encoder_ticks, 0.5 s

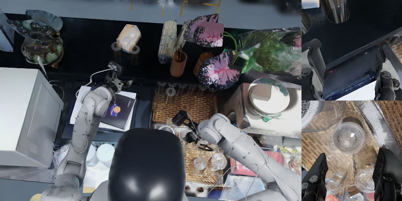R joints -9 -24 15 -122 -8 2 76, 368 -189 195, 19 26 -95, 81 -59 0, 69. L joints 56 -78 -78 -92 66 -13 -47, 624 137 242, 82 -43 -37, -46 -89 -1, 71. Camera 14 -16 1276, 43 2 -90, 8 -100 2
1950,1770,2220,660,1961,2074,2918,69,2680,1161,1163,1002,2797,1902,1517,71

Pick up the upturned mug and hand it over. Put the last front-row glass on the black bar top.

1950,1770,2220,660,1961,2074,2918,70,2716,1118,1234,936,2841,1958,1457,68
